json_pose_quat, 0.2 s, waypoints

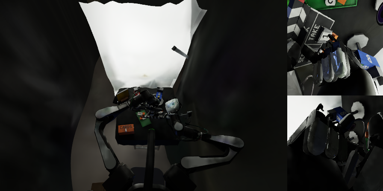R 391 -188 208, 30 0 -95, -93 -20 -29, 27, tips 33 97 65, 35 45 71, 21 72 4, 37 72 -9, 51 70 -22. L 380 -36 151, -70 -34 -63, 71 -38 -59, 5, tips 28 -87 78, 25 -55 80, 14 -73 20, 29 -74 7, 44 -78 -6. Camera -118 18 1182, 54 2 -84, 1 -100 -1
{"right": {"position": [0.391, -0.188, 0.208], "rotation": [0.097, -0.766, 0.625, -0.117], "gripper": 0.027, "thumb": [0.033, 0.097, 0.065], "index": [0.035, 0.045, 0.071], "middle": [0.021, 0.072, 0.004], "ring": [0.037, 0.072, -0.009], "little": [0.051, 0.070, -0.022]}, "left": {"position": [0.380, -0.036, 0.151], "rotation": [0.090, -0.715, -0.549, 0.423], "gripper": 0.005, "thumb": [0.028, -0.087, 0.078], "index": [0.025, -0.055, 0.080], "middle": [0.014, -0.073, 0.020], "ring": [0.029, -0.074, 0.007], "little": [0.044, -0.078, -0.006]}}

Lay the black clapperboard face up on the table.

{"right": {"position": [0.402, -0.211, 0.217], "rotation": [0.032, -0.773, 0.627, -0.092], "gripper": 0.034, "thumb": [0.033, 0.096, 0.065], "index": [0.035, 0.046, 0.070], "middle": [0.020, 0.072, 0.004]}, "left": {"position": [0.381, -0.048, 0.132], "rotation": [0.066, -0.774, -0.508, 0.371], "gripper": 0.000}}
